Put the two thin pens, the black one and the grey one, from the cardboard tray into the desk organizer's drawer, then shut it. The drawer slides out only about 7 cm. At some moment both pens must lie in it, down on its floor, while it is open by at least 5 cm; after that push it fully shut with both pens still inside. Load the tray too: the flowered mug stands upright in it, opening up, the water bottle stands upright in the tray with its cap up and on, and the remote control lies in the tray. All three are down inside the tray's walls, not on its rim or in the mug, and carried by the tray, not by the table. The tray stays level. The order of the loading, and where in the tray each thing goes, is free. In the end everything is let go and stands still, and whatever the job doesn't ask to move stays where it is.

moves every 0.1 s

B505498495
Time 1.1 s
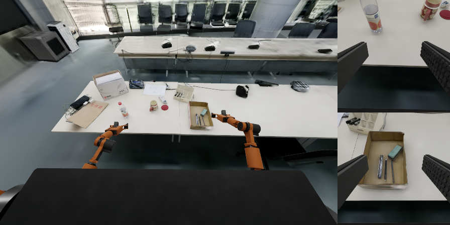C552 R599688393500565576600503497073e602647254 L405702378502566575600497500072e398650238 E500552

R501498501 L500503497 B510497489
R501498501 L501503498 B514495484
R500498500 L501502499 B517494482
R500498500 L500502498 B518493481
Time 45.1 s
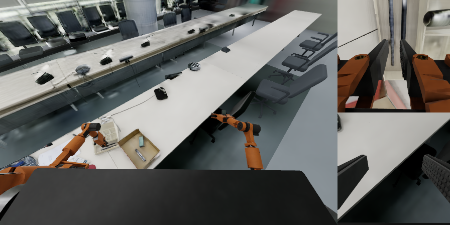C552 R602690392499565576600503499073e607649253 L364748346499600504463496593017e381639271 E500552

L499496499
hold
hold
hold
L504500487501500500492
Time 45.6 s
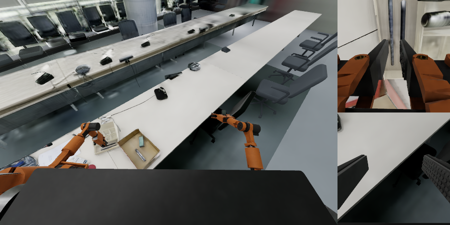C552 R602690392499565576600503498073e607649253 L364747345499600504463495593016e381640269 E500552

L508501474503500501492
L508509470504500502486
L508516473505500502493
L504523486504500501500
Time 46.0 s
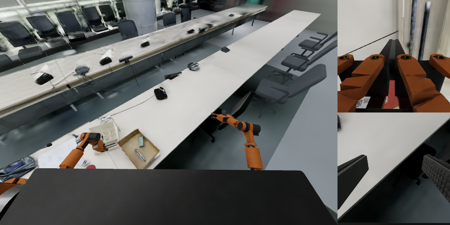C552 R602690392499565576600503499073e607649253 L367752333496599510463489592000e383646254 E500552

L501528497503500501500
L497517508503500502500
L494505516504500502500
L493501517505500502500
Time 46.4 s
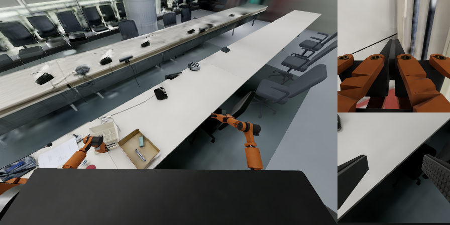C552 R602690392499565576600503499073e607649253 L365758337494599516463483591000e384646254 E500552

L493500517505500502500
L493499518507500503500
L493499520509500503500
L493499519509501503500
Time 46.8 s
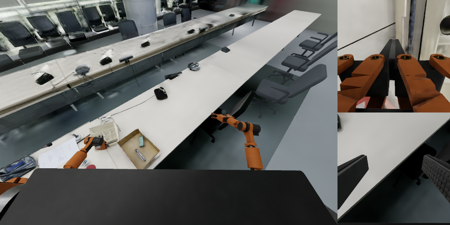C552 R602690392499565576600503499073e607649253 L362757346490596527464471589000e385646255 E500552

L494500515509501504500
L496500511506500503500e508502499
L497500508
L497501508502500500500
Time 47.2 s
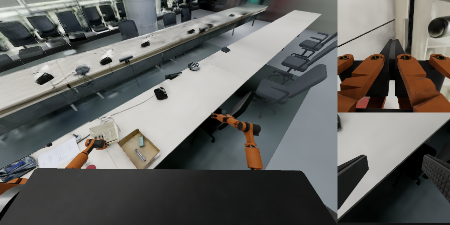C552 R602690392499565576600503499073e607649253 L360758350487593533465464587000e387647253 E500552

L496499510503500501500
L500494498499500500500
L506489487496500498500
L507476486492500497500
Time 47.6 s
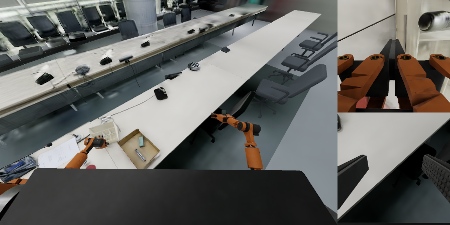C552 R602690392499565576600503499073e607649253 L361754348488595530465467588000e386647253 E500552

L504462489489500496500
L502457493488500495500
L503458493488500495500
L502476497494500497500
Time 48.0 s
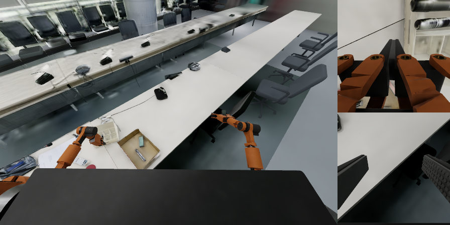C552 R602690392499565576600503498073e607649253 L362738345494599515463484592000e381644257 E500552

L500493501
hold
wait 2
L513501501499501500500
L525501503498500501500
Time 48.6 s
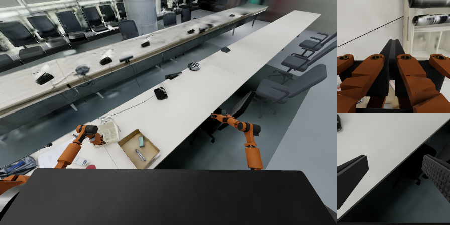C552 R602690392499565576600503498073e607649253 L365738345494599513463486592000e382644258 E500552

L531501504
L532500505499500501500
L532501505498500501500
L530501505
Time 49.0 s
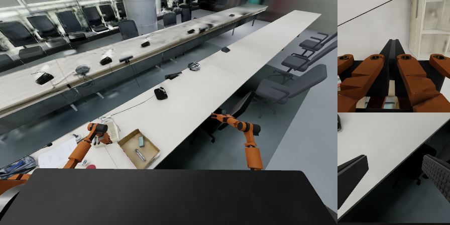C552 R602690392499565576600503498073e607649253 L379738347493599511463487592000e390646261 E500552

L531500505499500500500
L531501504498500500500
L531502505498501501500
L530502505
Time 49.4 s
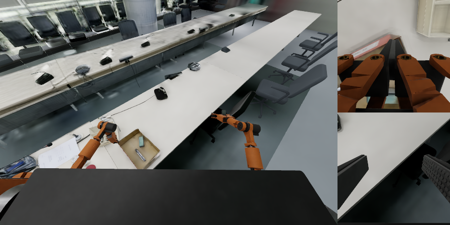C552 R602690392499565576600503498073e607649253 L392739348492599509463489592000e398646265 E500552

L525511504499500500500
L518520504e518497511
L509524503e513497510
L503527502
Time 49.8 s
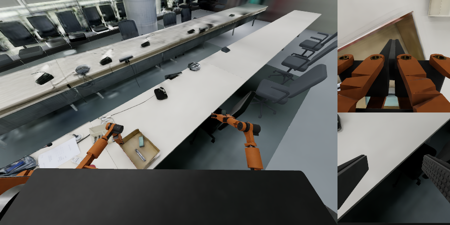C552 R602690392499565576600503499073e607649253 L399748349493599507463491593000e404645269 E500552

L496518504
L493508508
L493502509
L493499509
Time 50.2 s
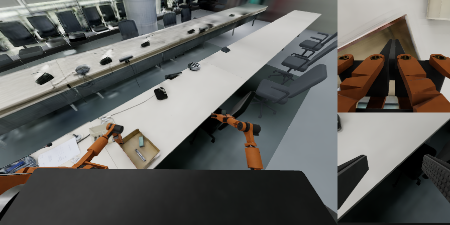C552 R602690392499565576600503499073e607649253 L396752352492599507463491593000e403643273 E500552

L494499509
L494500509
L494500510
L494499510
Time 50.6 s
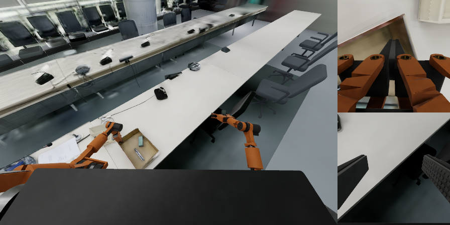C552 R602690392499565576600503499073e607649253 L394752355493599507463491592000e402642277 E500552

L499494503
L504489495
L504482495
L501478495
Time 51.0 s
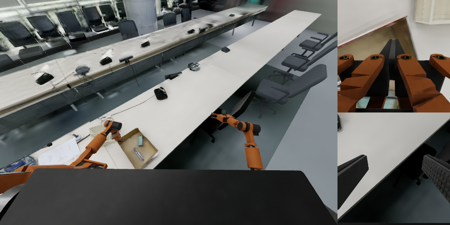C552 R602690392499565576600503499073e607649253 L394746355493599508463490592000e402643274 E500552

L499475497
L498473499
L499485499
L499497500
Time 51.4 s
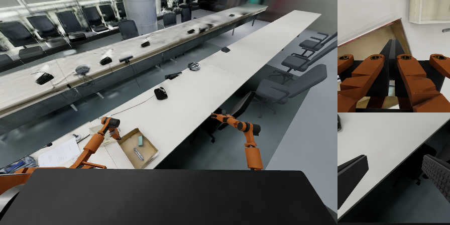C552 R602690392499565576600503499073e607649253 L394737355493599508463490592000e401644272 E500552

hold
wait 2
L488497494499503501500
L476495488499506502500
L471495486499506502500
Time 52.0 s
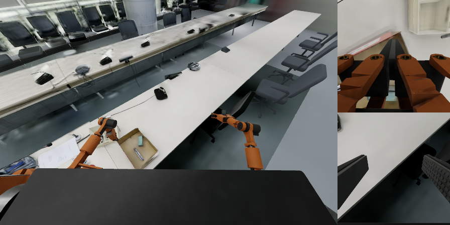C552 R602690392499565576600503498073e607649253 L387736352491599507469490595000e397644269 E500552

L469495485499506502500
L469494486499506502500
L469494485499506502500
L469494486499506501500
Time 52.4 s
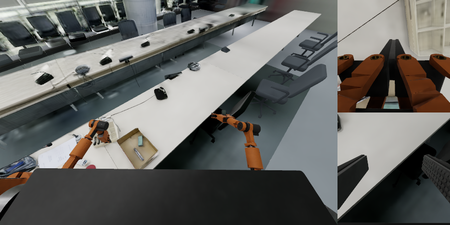C552 R602690392499565576600503498073e607649253 L374734346489599507479491597000e388645263 E500552

L469495485498506501500
L469496485499507502500
L470496486499507502500
L469498485499506502500e484498488
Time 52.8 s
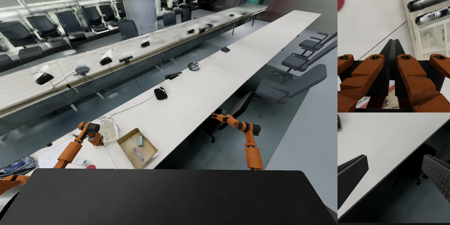C552 R602690392499565576600503498073e607649253 L361732339487599506489493599000e379643258 E500552

L469499486499506502500e486497488
L469500486499506502514
L469501486499506501508
L470502485499507501515
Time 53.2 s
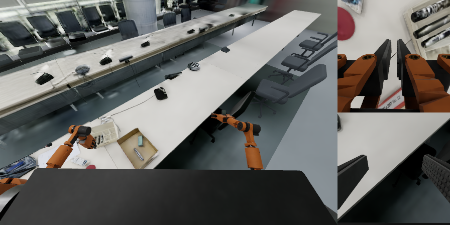C552 R602690392499565576600503498073e607649253 L348732333486599506500494600009e372642253 E500552

L469503486499507502508
L470504486499506502517
L469505486499506502513
L470506486499506502518
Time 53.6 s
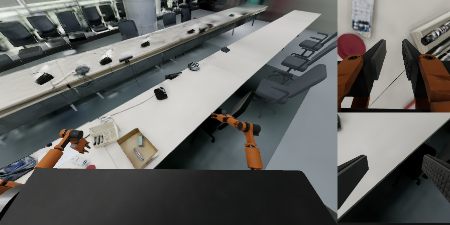C552 R602690392499565576600503498073e607649253 L336734328483598506510495599026e365639248 E500552

L469507486499506501512
L470508486499506501518
L470508486499506502512
L470508486499507502518
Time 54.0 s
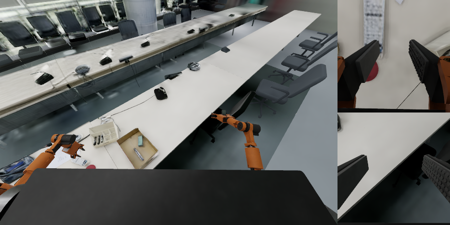C552 R602690392499565576600503498073e607649253 L323738322482598506521497598046e359636245 E500552

L470508486499507502513
L482504491499503501509e497498498
L486506493500502501513e500499500
L485511492500504501511
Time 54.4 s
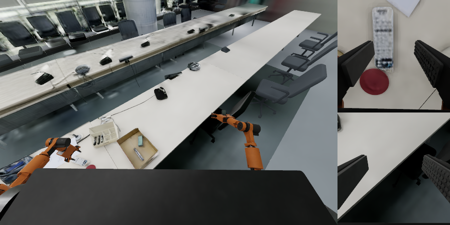C552 R602690392499565576600503498073e607649253 L314741318480598507527498596061e356634244 E500552

L485510494499504501508
L491505496
L497507499
L499510500
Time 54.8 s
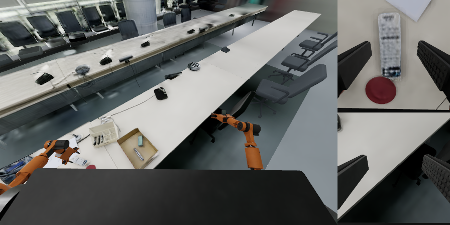C552 R602690392499565576600503499073e607649253 L310745316480598506529500596065e355633245 E500552

L499509500
L499507500
L499505500
L499504500
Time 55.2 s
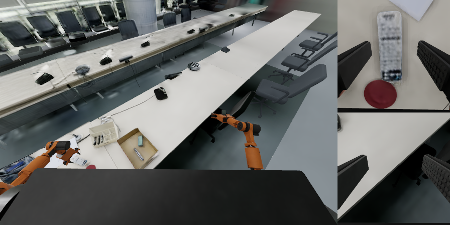C552 R602690392499565576600503499073e607649253 L310748315480598506529500596065e356634247 E500552

L500505500
L500505500
L499505500
L500503501
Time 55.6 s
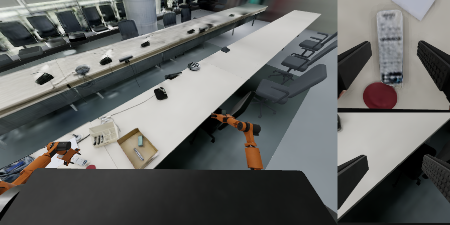C552 R602690392499565576600503499073e607649253 L310750315480598506529500596065e357634248 E500552

hold
hold
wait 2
L506508494500499500495
L512516488501498500495
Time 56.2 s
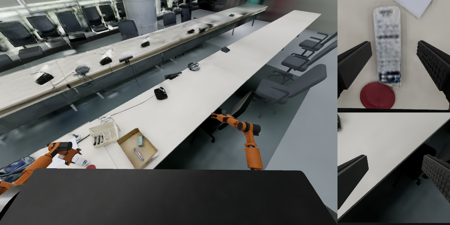C552 R602690392499565576600503498073e607649253 L312752315480598507529499596062e358635248 E500552

L509519491500499499495
L504519496
L501514500
L501509502
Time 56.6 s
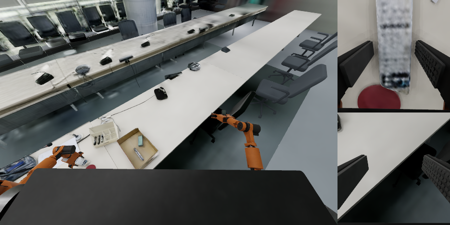C552 R602690392499565576600503499073e607649253 L313759312480598506528500596059e360636250 E500552

L500505501500500500476
L500501501501500500476
L500500500501500500485
L500500500500500500490
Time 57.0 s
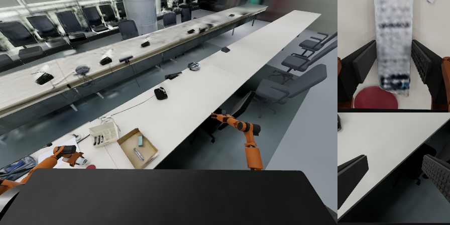C552 R602690392499565576600503499073e607649253 L313760313480598507528499596047e361636251 E500552

L500500500500500500489
L500502499500500500489
hold
hold
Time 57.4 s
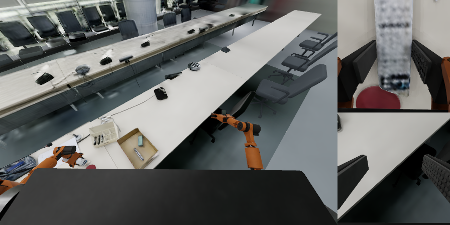C552 R602690392499565576600503498073e607649253 L313760312480598506528499596047e360636250 E500552

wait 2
L501488500
L501476501
L499466500
L499462498
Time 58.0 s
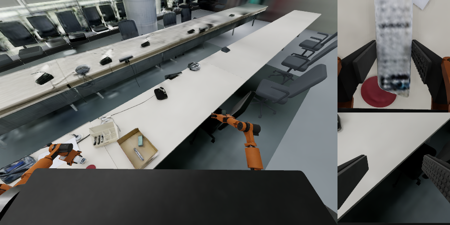C552 R602690392499565576600503498073e607649253 L314749314480598507528499596047e358635244 E500552

L499461498
L499463498
L499480498
L500496499
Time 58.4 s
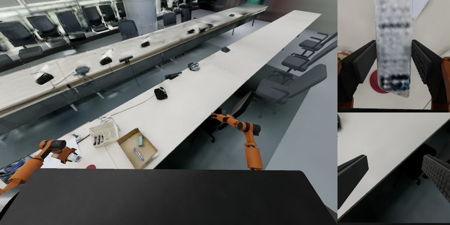C552 R602690392499565576600503498073e607649253 L313737313480598507528499596047e354633238 E500552

hold
hold
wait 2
L512497504500502500490
L524494508500504500490
